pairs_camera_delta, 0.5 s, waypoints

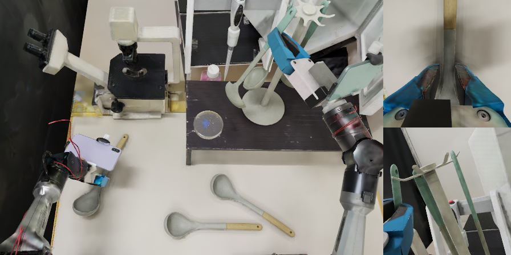R 184 -200 676, -40 -87 29, 82 -19 53, 7. L -307 176 1044, 6 22 97, 94 32 -13, 24. Camera 1046, 3 -43 -90

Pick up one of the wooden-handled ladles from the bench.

R: position x=-1 y=+2 z=+5 rotation rx=-0.4 ry=-0.4 rz=-0.4 grip=-7 | L: position x=+3 y=-6 z=+1 rotation rx=+1.7 ry=+0.8 rz=-0.2 grip=-24
